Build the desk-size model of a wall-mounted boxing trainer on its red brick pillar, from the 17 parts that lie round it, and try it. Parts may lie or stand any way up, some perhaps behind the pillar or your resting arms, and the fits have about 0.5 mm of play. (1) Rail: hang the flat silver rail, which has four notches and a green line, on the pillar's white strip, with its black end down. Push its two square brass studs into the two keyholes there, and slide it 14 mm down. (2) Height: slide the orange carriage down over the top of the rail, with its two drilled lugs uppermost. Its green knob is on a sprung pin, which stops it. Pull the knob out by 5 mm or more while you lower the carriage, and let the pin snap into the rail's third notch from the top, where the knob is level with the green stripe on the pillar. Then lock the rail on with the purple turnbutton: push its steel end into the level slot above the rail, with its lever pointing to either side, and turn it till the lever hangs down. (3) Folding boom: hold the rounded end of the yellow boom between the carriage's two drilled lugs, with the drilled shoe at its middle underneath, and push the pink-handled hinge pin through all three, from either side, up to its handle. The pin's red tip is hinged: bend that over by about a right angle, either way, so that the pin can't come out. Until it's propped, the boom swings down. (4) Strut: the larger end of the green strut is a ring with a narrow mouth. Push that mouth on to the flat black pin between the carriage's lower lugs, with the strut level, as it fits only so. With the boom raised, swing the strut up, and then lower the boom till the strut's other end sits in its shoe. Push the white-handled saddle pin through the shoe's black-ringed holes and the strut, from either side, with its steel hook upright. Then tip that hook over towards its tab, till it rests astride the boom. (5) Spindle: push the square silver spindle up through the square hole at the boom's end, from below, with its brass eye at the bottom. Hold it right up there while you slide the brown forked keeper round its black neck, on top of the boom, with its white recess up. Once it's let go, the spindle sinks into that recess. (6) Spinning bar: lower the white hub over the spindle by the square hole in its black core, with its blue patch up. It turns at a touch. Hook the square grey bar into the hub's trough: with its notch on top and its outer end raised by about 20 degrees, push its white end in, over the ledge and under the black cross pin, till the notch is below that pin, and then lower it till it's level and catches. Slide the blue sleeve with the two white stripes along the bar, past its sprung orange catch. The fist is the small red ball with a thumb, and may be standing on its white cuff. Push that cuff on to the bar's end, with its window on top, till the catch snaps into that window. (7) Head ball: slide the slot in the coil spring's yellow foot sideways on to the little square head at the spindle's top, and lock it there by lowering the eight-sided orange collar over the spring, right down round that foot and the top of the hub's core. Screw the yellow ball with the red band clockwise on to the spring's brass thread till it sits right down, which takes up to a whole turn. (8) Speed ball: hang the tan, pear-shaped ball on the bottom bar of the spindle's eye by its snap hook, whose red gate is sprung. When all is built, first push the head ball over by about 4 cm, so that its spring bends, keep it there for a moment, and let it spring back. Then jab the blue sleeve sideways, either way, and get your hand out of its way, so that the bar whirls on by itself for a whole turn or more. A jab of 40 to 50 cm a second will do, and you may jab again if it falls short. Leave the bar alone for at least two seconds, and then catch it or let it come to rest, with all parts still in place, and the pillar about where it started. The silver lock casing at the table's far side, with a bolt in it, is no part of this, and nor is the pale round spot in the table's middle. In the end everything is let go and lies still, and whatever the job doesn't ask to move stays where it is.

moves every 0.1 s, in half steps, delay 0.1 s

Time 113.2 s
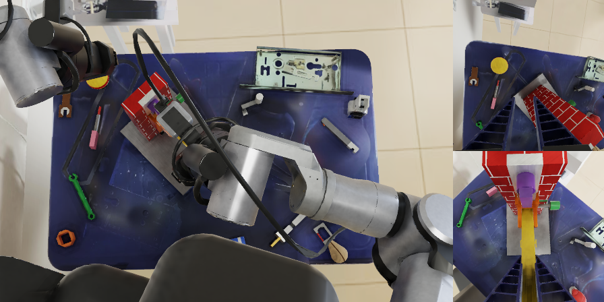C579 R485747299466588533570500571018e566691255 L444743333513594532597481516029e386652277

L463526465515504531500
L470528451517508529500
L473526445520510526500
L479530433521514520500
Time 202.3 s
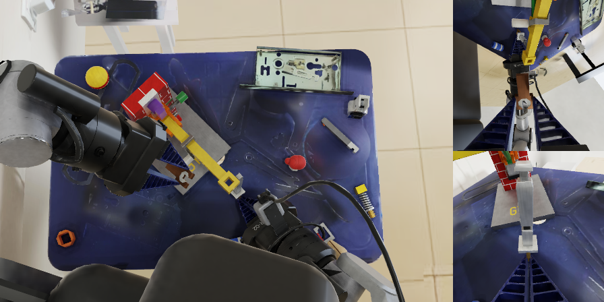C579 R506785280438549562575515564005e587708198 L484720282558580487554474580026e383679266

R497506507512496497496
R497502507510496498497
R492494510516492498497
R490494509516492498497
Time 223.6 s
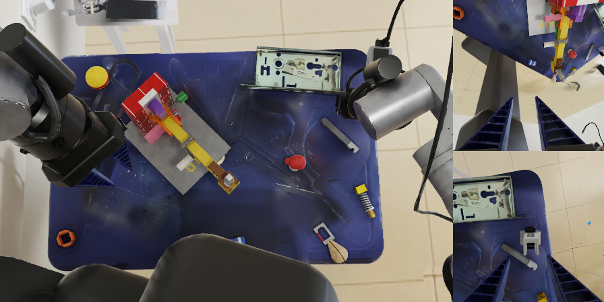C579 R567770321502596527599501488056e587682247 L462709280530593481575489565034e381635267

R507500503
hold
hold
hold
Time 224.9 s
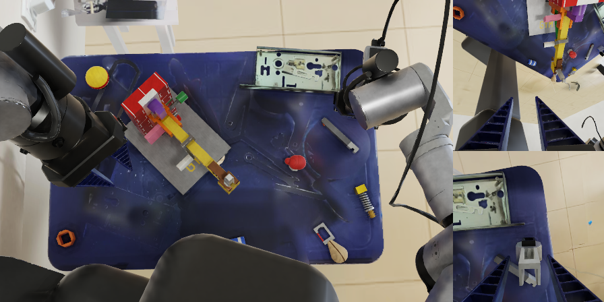C579 R568780324503597525599500488056e579686251 L462709280530593481575489565034e381635267

R503514503
R503514503
R500514502
R500510502
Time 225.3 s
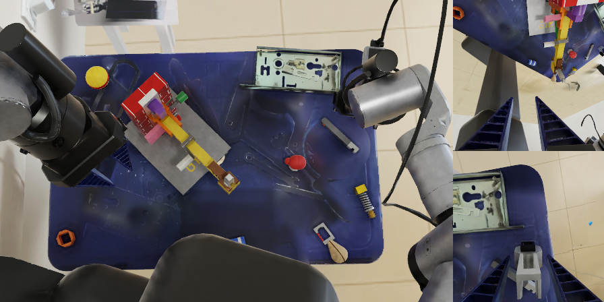C579 R569783325504597525599500488056e577687252 L462709280530593481575489565034e381635267

R500506500
hold
hold
hold
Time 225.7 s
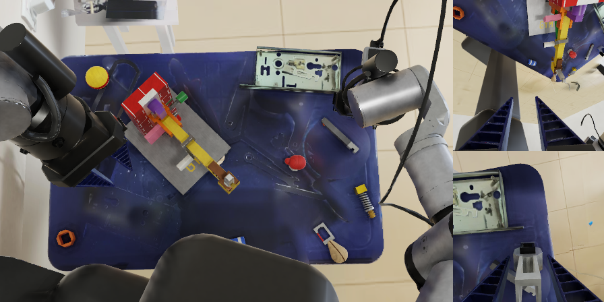C579 R569783325504597525599499488056e576687252 L462709280530593481575489565034e381635267

R498500500500500502460
R500500500500500502460
R502500500500502500460
R502500500500502500464
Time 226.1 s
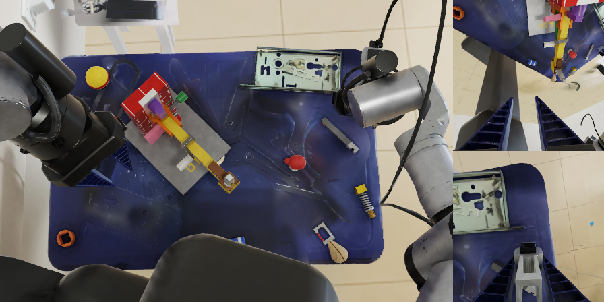C579 R568784325503597525599500488038e577687252 L462709280530593481575489565034e381635267

R500500500500500500463
R500500500500500500463
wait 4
R500486500
R500472500
R490450500499504506490
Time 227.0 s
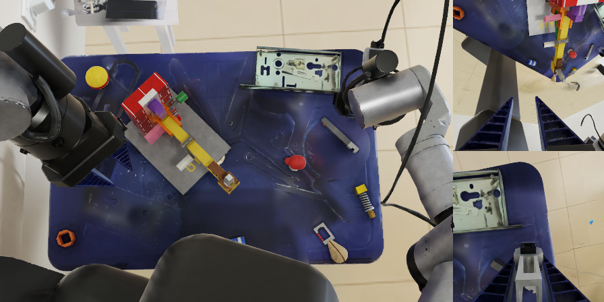C579 R569782324503597525599500487038e578687252 L462709280530593481575489565034e381635267

R477434499497508513490
R464440496494514520490
R457452491491520525490
R458460487490522527490
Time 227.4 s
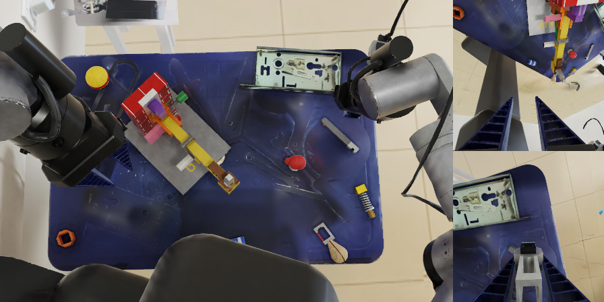C579 R564772322495598520597510477038e582683251 L462709280530593481575489565034e381635267

R462460488492524527490
R464462486494524526490
R466464485494524526490
R466466485494524526490
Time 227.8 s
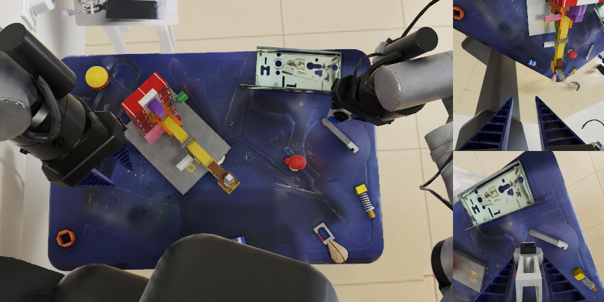C579 R556764319479596516587526459038e585682249 L462709280530593481575489565034e381635267

R466466485494524526490
R467468483494522526490
R468470485494524526490
R470470484494524526490
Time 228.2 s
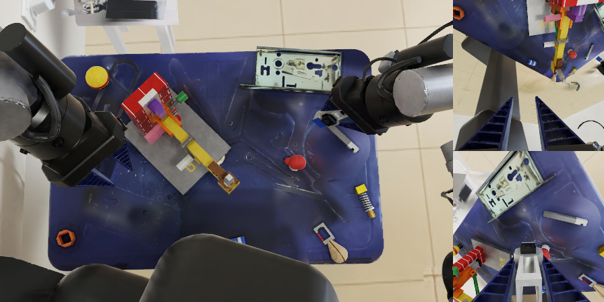C579 R549758315463592516572539442038e589684244 L462709280530593481575489565034e381635267

R470470484494524526490
R470470484494524526490
R470470484494524528490
R470472484494524528490
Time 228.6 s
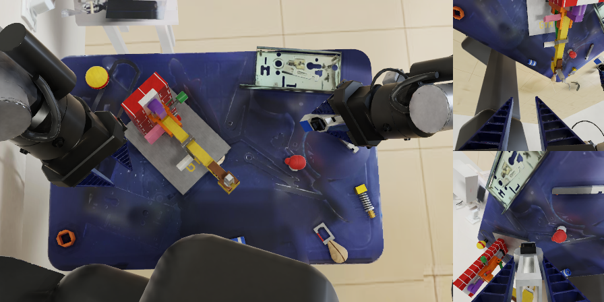C579 R542752311449584519551547428038e593686237 L462709280530593481575489565034e381635267

R469474482494524526490
R469472480494524526490
R469472482494524526490e504528454
R469472482492524527490e501530452
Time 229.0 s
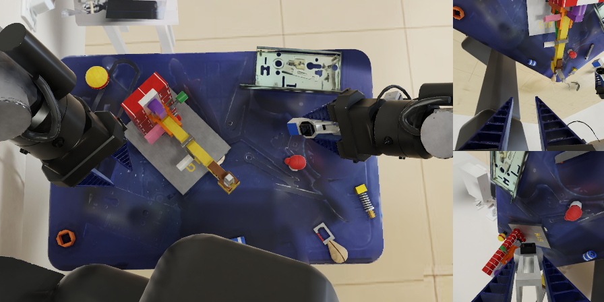C579 R536747307438574525526550418038e596690228 L462709280530593481575489565034e381635267

R467472481492524527490
R466472479494522526490
R466472479494522526490
R466472479492524528490
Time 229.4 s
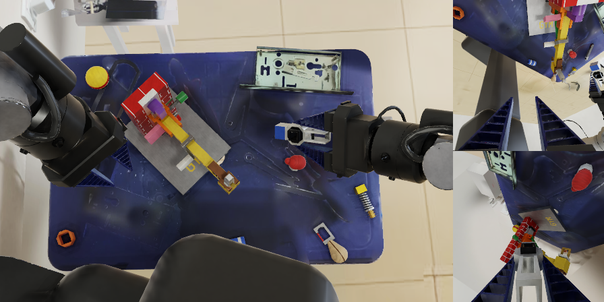C579 R530742303430563533501547412038e596695218 L462709280530593481575489565034e381635267

R465472479492524528490
R464472477492524527490
R462470476492522527490
R461470474492522527490
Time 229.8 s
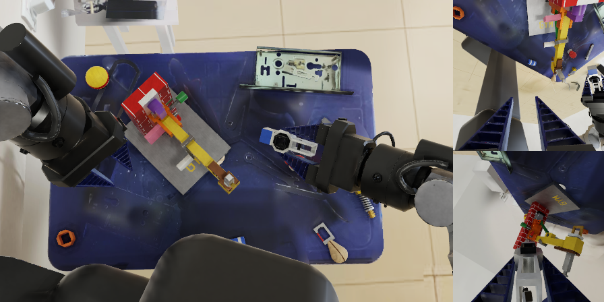C579 R523737298425552542476538411038e595699206 L462709280530593481575489565034e381635267

R461470474492524527490
R457470473492522527490
R457470473492522527490
R454470471490522527490
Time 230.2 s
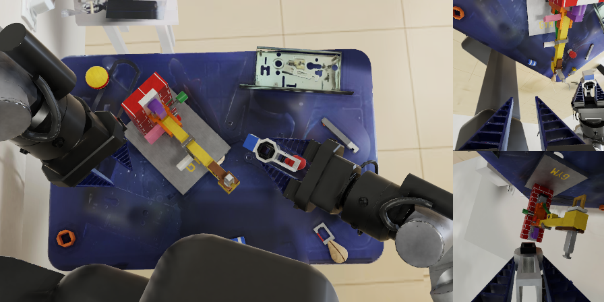C579 R516731294425541553454525415038e592702194 L462709280530593481575489565034e381635267

R452470468492522527490
R466478479496512517490e473514461
R471482482497510513490
R476480487497514513490
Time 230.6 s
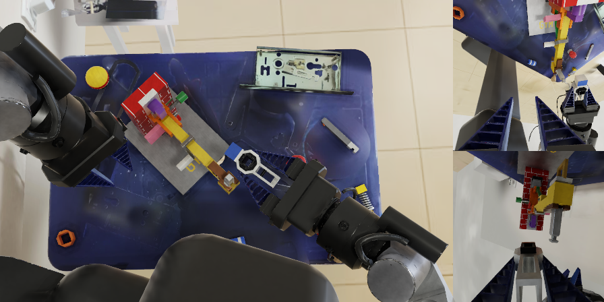C579 R508727289428533560440512421038e587705184 L462709280530593481575489565034e381635267

R469478480495510515490
R476482487497510513490
R486486493500506508490
R488496492499504506490
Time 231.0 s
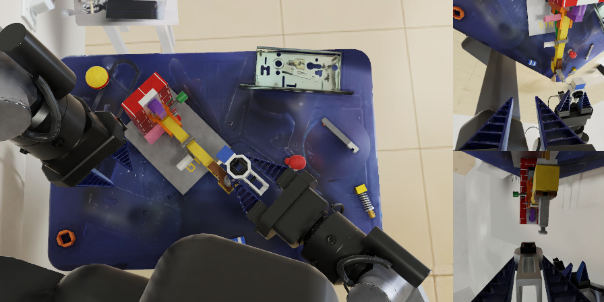C579 R504725286430529565433505426038e581707178 L462709280530593481575489565034e381635267

R487502495499504506490
R484504493499504506490
R488504494499504504490
R488506492497504505490
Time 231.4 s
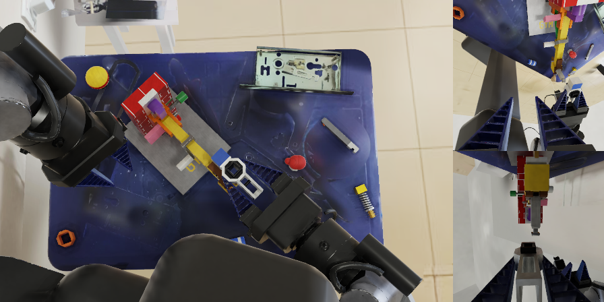C579 R502726285431527567430502428038e578707175 L462709280530593481575489565034e381635267

R488504494497504507490
R493500497
hold
R498496500
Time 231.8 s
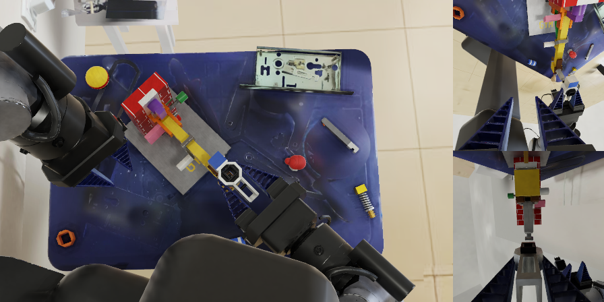C579 R501727284432526568429499430038e576708174 L462709280530593481575489565034e381635267

R498496500
R498496500
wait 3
R498502498502498500490
R498506498
R500514500
R502512500
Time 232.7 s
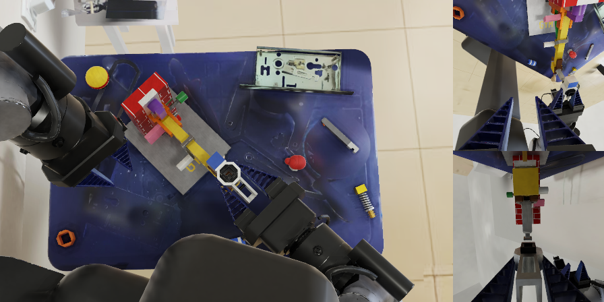C579 R500727284431525568429499429038e577708174 L462709280530593481575489565034e381635267

R502510500
R502508500
R500512500
R500516500
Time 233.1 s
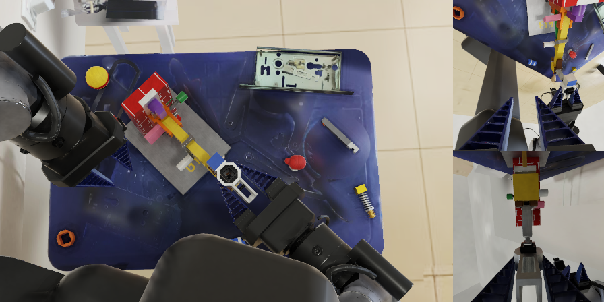C579 R500728284431525568429499429038e577708174 L462709280530593481575489565034e381635267

R502516500
R502510500
R502508500
R500512500
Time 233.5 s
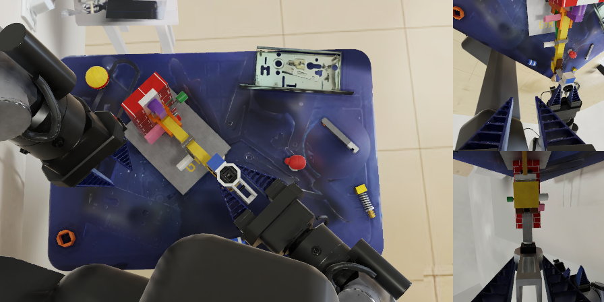C579 R500730284431525568429499429038e577708174 L462709280530593481575489565034e381635267

R502518500
R502514500
R502512500
R500514500
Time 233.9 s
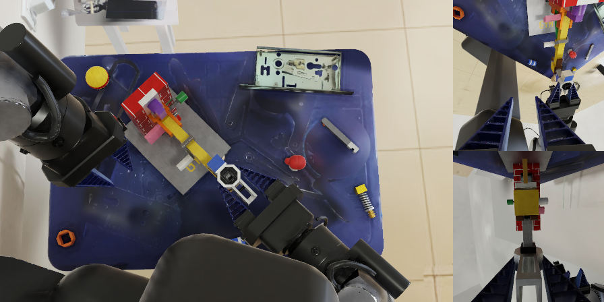C579 R500732284431525568429500429038e577708175 L462709280530593481575489565034e381635267

R500518500
R500518500
R500512500
R500510500
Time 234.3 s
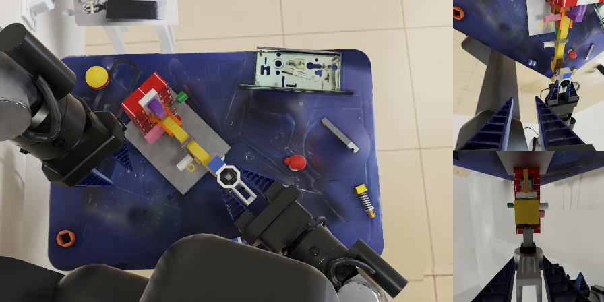C579 R500735284431525568429500429038e576708175 L462709280530593481575489565034e381635267

R500514500
R502518500
R502518500
R502518500
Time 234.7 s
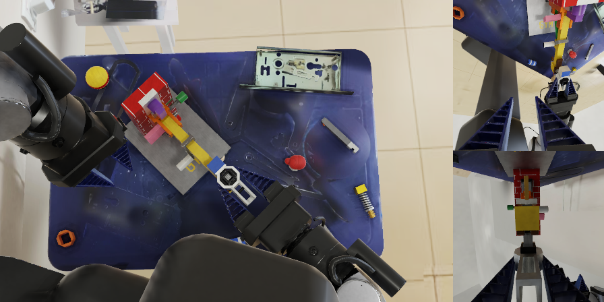C579 R500737284431525568430500429038e575709175 L462709280530593481575489565034e381635267

R500500500
R500500500
hold
R500504498
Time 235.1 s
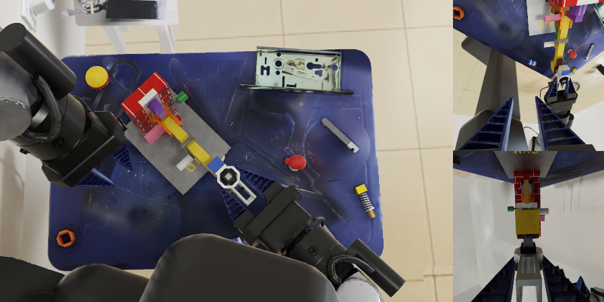C579 R500738284432525568429500429038e575709175 L462709280530593481575489565034e381635267

hold
hold
R500508498
R500512498
R502516500500498500490
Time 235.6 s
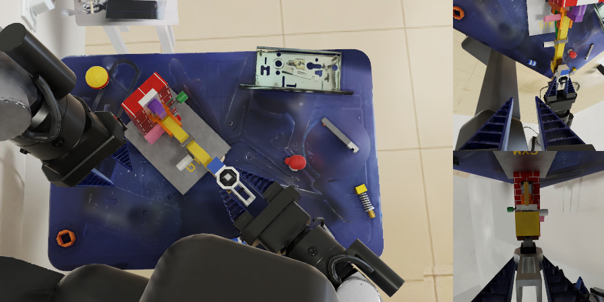C579 R500739283431525568430500429038e575709175 L462709280530593481575489565034e381635267

R504514499
R504514499
R502508500
R502506502
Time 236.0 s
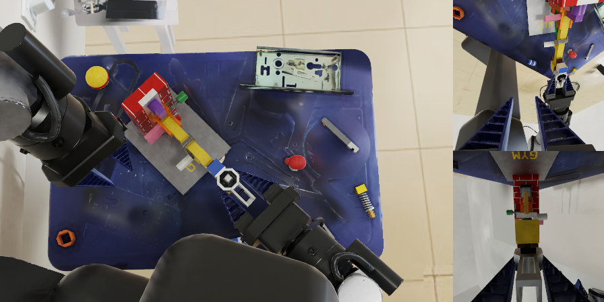C579 R500741283431525568430500428038e573710175 L462709280530593481575489565034e381635267

R502508500
R502508500
R502508500
R500500500
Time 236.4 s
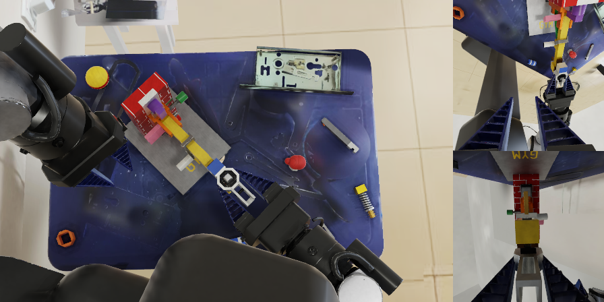C579 R500741283431525568430500428038e573710175 L462709280530593481575489565034e381635267

hold
hold
hold
hold
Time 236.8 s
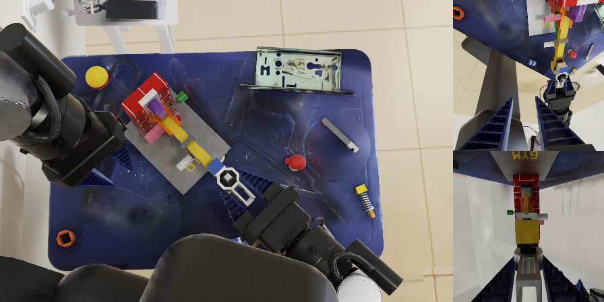C579 R500741284431525568430500429038e573710175 L462709280530593481575489565034e381635267

R500502500502500500514
R500502500500500500510
R502502500498500502508
hold
R502502502
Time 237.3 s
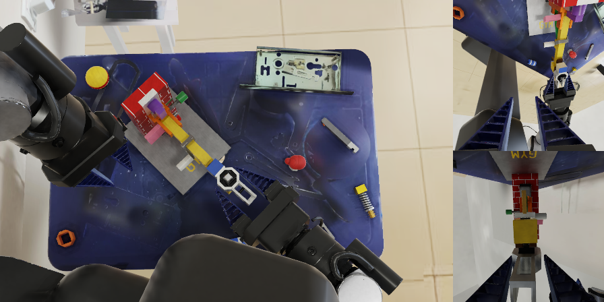C579 R500741283430525567430500428047e573710175 L462709280530593481575489565034e381635267

hold
R507500494
R512498491
R529488473500500498500
